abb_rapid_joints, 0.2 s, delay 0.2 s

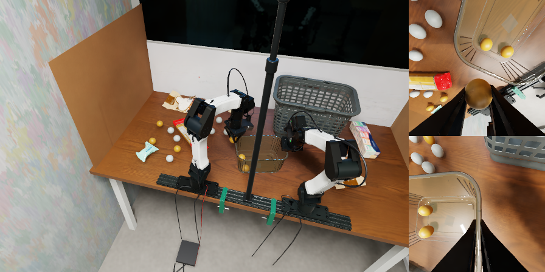R joints 20 71 41 -29 -5 7, 282 -136 122, 47 25 -85, 27 -95 -13, 7. L joints -31 87 74 -77 -1 19, 227 122 172, 3 3 -100, -75 -66 -4, 34. Camera -691 41 1022, 71 18 -68, 25 -97 0
T_ROB_R: MoveAbsJ [19.9,70.5,41.1,-28.7,-4.7,6.9], vmax, fine, tool0;
T_ROB_R: g_MoveTo 7.0;
T_ROB_L: MoveAbsJ [-31.2,87.1,73.7,-76.9,-1.4,18.7], vmax, fine, tool0;
T_ROB_L: g_MoveTo 34.3;

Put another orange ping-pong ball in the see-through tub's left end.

T_ROB_R: MoveAbsJ [19.7,70.9,41.2,-29.3,-4.7,6.8], vmax, fine, tool0;
T_ROB_R: g_MoveTo 0.0;
T_ROB_L: MoveAbsJ [-39.9,97.3,80.8,-74.2,-0.6,18.6], vmax, fine, tool0;
T_ROB_L: g_MoveTo 27.2;
